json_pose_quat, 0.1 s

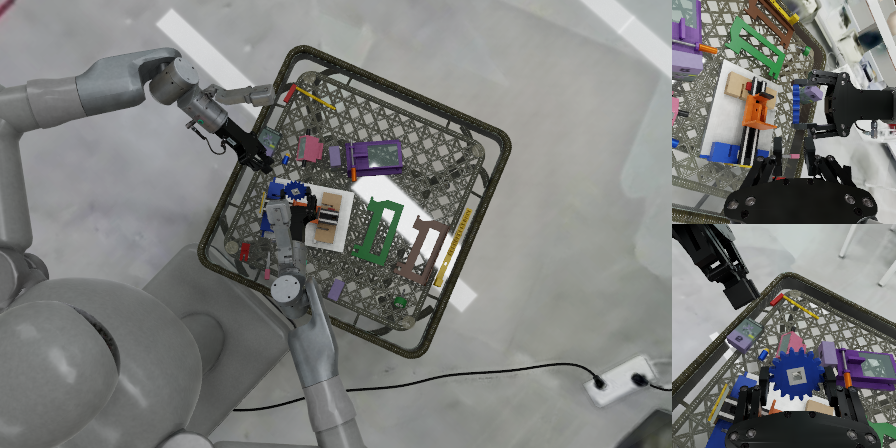R 486 9 211, 62 62 -48, 76 -63 17, 51. L 486 98 254, 10 -81 -58, -56 -53 63, 21. Camera 414 -191 1491, 7 7 -99, 71 -70 0
{"right": {"position": [0.486, 0.009, 0.211], "rotation": [0.150, -0.759, -0.403, -0.488], "gripper": 0.051}, "left": {"position": [0.486, 0.098, 0.254], "rotation": [0.420, 0.856, -0.242, 0.177], "gripper": 0.021}}

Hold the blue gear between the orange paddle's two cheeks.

{"right": {"position": [0.486, 0.020, 0.214], "rotation": [0.154, -0.747, -0.413, -0.498], "gripper": 0.010}}
